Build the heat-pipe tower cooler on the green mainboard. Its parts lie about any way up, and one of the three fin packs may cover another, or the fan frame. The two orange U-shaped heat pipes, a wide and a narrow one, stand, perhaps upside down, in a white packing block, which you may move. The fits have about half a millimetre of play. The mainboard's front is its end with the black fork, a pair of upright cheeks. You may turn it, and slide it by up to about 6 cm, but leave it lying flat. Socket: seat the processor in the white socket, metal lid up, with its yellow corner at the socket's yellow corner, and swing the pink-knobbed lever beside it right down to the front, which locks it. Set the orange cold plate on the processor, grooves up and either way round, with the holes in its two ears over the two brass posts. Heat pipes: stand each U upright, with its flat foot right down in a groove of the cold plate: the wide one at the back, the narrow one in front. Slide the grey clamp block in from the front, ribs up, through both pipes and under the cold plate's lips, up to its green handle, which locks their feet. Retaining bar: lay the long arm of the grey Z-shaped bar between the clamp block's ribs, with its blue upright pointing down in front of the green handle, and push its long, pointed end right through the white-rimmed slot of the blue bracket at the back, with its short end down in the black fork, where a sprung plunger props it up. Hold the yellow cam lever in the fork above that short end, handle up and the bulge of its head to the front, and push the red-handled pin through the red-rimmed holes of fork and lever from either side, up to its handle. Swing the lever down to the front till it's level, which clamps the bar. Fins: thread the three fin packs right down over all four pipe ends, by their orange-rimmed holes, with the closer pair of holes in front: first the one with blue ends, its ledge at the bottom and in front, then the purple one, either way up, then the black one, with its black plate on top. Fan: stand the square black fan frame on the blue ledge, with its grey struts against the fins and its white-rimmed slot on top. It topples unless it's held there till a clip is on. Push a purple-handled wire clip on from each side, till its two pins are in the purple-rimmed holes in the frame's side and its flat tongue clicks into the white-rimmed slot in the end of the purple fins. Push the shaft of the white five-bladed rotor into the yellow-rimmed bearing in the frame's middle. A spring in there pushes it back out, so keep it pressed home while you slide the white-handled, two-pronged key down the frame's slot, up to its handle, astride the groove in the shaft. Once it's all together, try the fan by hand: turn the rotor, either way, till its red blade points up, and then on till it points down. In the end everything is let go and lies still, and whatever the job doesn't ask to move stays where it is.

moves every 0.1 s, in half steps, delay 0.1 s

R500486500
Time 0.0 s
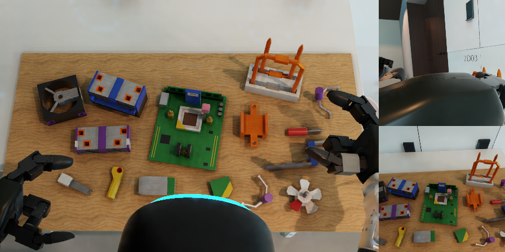C568 R550674327415468542542507590094e555673251 L453673295598514513486508599095e442663228

R500474500
R497444505504498492500
R495422509508496484500
R490432513513492472460
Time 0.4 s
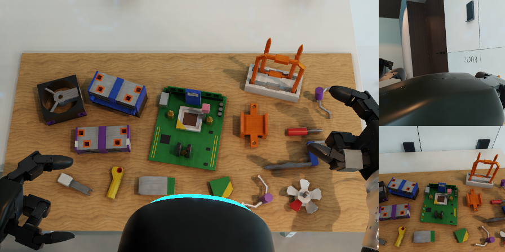C568 R549669328414470542542505590094e556672252 L453673295598514513486508599095e442663228

R487454516515492468460
R485474520516492462460
R485480520519492459465
R485484520518490458476
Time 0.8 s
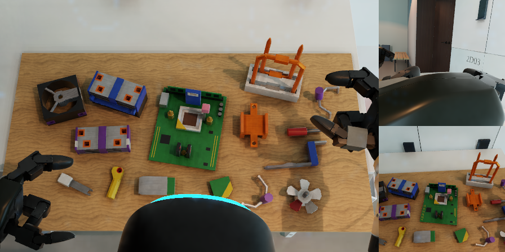C568 R547660331407486534536487592049e561669256 L453673295598514513486508599095e442663228

R486488521518490458486
R486490521518492458494
R488492520518492458500
R489492522518492458500
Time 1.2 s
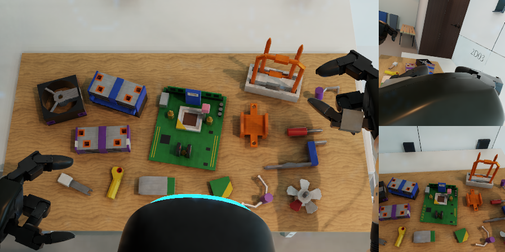C568 R543658334404506528525470592037e563666260 L453673295598514513486508599095e442663228

R489492522518492458500
R489494522518492458500
R489494522518492458500
R490492523519492459500
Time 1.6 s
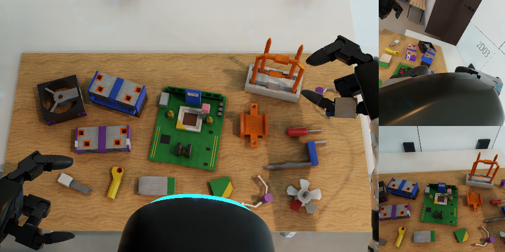C568 R541657337406524524512458590037e564664264 L453673295598514513486508599095e442663228

R492492522519492459500
R492492522519492459500
R492490522518492458500
R490490523518494458500
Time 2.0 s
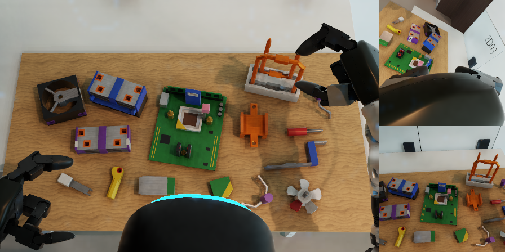C568 R538656341414546521492447584037e566660268 L453673295598514513486508599095e442663228

R493490523520494458500
R493492523520494458500
R493490523520492458500
R493488523519492459500
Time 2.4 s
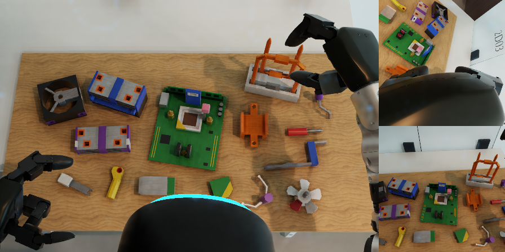C568 R535656345426564523474442577037e566656273 L453673295598514513486508599095e442663228

R494488525519494459500
R494488525519494459500
R494488525520494458500
R496486524520494458500
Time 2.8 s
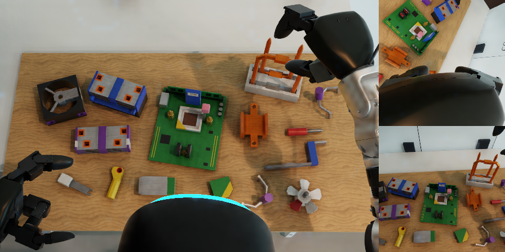C568 R532655348442577526455443569037e566653277 L453673295598514513486508599095e442663228

R496486524520494458500
R496486524520494461500
R496486524518494465500
R499486518514498473500
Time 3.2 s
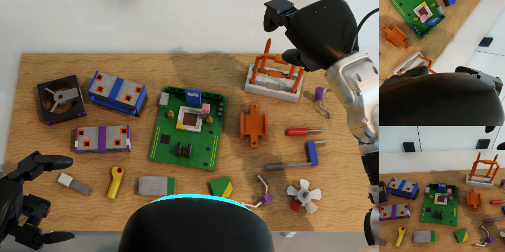C568 R530654351458585531440448561037e565649280 L453673295598514513486508599095e442663228

R501486517513498477500
R499486518514498476500
R498482520516496475500
R501484514512498483500
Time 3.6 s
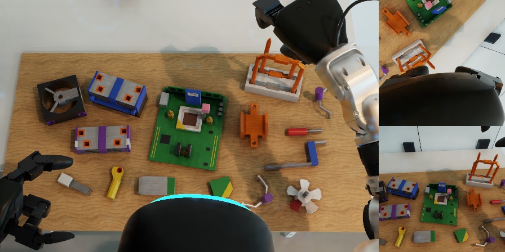C568 R529654353471589535430455556037e564647283 L453673295598514513486508599095e442663228

R502486512510500490500
R499484511509500493500
R502482512509500495500
R502482509506500498500
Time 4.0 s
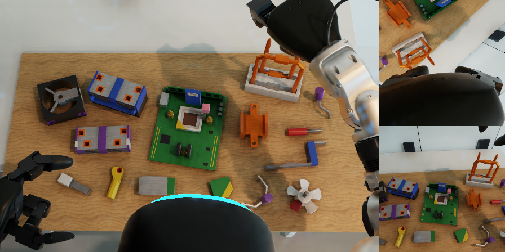C568 R529654354478590538425459552037e563646284 L453673295598514513486508599095e442663228

R503482507
R503480507
R503482507
R502484506
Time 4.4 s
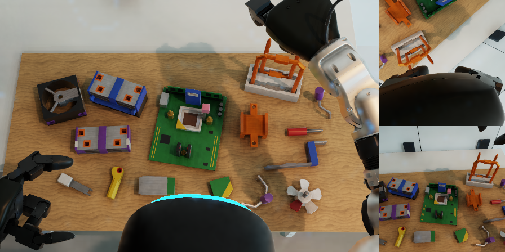C568 R529654354478590538425460552037e563645284 L453673295598514513486508599095e442663228

R504486505
R502490503
R501494502
hold
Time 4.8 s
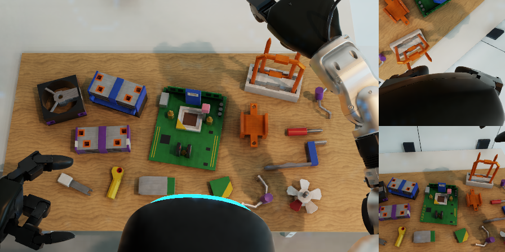C568 R529653355478589539425459552037e563645284 L453673295598514513486508599095e442663228

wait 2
R512494473496502498500
R520490445491504495500
R521484427488502494500
R521486424488500497500
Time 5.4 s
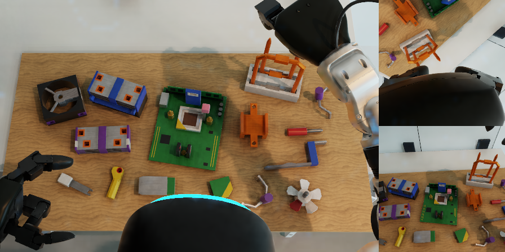C568 R533652348482592536425464556037e568645279 L453673295598514513486508599095e442663228

R528494424488502497500
R530498425488502497500
R535504429490500497500
R542512434492500499500
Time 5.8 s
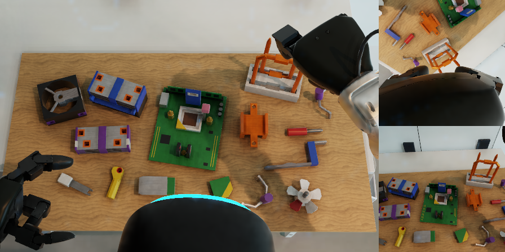C568 R539651335486595529426470560037e574644269 L453673295598514513486508599095e442663228

R544516437492500499500
R542514441493500498500
R543516442493500498500
R545516444493500498500
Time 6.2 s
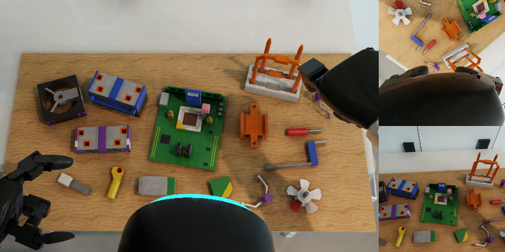C568 R547655325488596524426475563037e578642258 L453673295598514513486508599095e442663228

R549516446494500499500
R550514447496500498500
R553514450495500497500
R557516452493502495500
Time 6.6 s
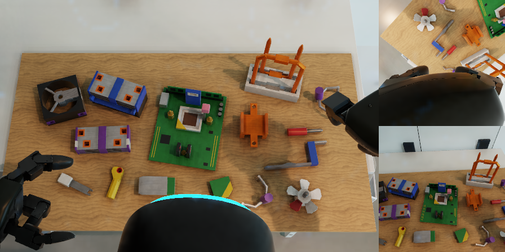C568 R557661314490598518426481565037e580640245 L453673295598514513486508599095e442663228

R559520453493502495500
R561526451492502496500
R558538461491502495500
R556552471488504494500
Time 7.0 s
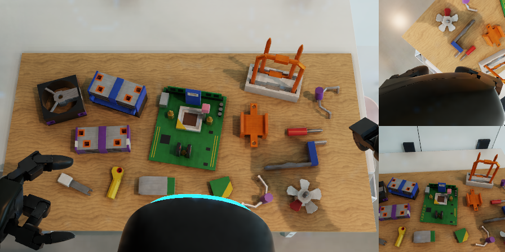C568 R567665306493599514427485566037e579640239 L453673295598514513486508599095e442663228

R553562473485504494500
R543576483483504495500
R533584494483504495500
R527588502483504495500
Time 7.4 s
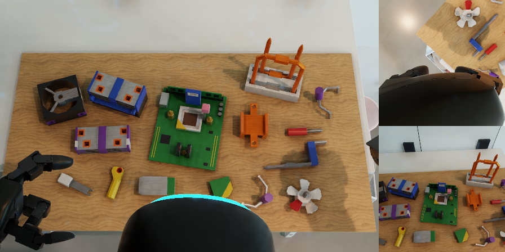C568 R574673305497599510428491568037e578642239 L453673295598514513486508599095e442663228

R522586495482504497500
R517578492485504497500
R511566488489502499500
R508554491492502499500
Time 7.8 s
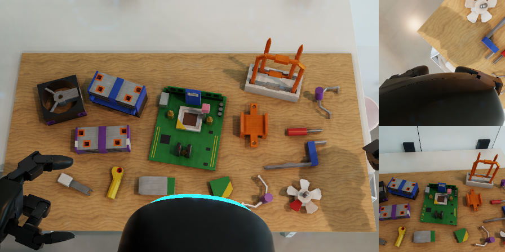C568 R577687307499600504429496570037e578647244 L453673295598514513486508599095e442663228

R508544491492502499500
R505538491492502499500
R505528491493500501500
R504526489
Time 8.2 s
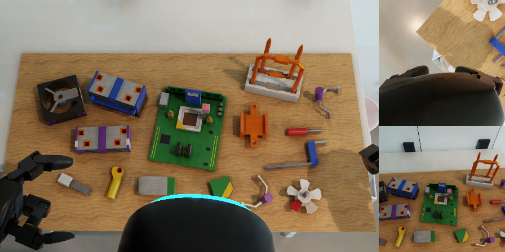C568 R578692307500600502429498570037e577649246 L453673295598514513486508599095e442663228

R503524488
R500526487
R501524489
R501522489
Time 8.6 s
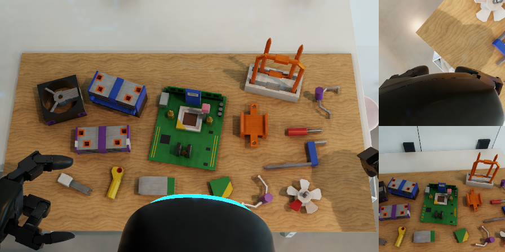C568 R578695307500600502429498570037e577650247 L453673295598514513486508599095e442663228

R503516490
R500510490
R500508490
R500508490
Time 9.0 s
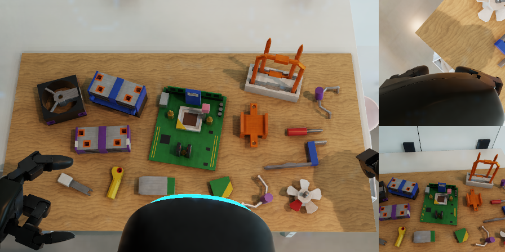C568 R578696307500600502429499570037e576651247 L453673295598514513486508599095e442663228

R500508490
R499506493
R501504494
R502502496
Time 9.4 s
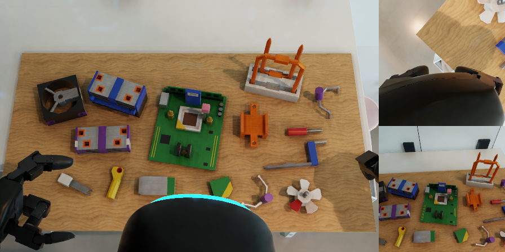C568 R578697306500600500429499570037e576651247 L453673295598514513486508599095e442663228

hold
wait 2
R500504500
R500508500
R500512500
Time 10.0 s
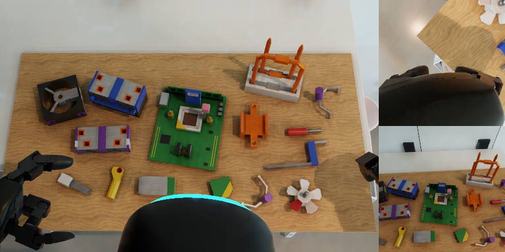C568 R578697306499600500429499570037e576651247 L453673295598514513486508599095e442663228

R500516500
R501516502
R501516502
R501516502
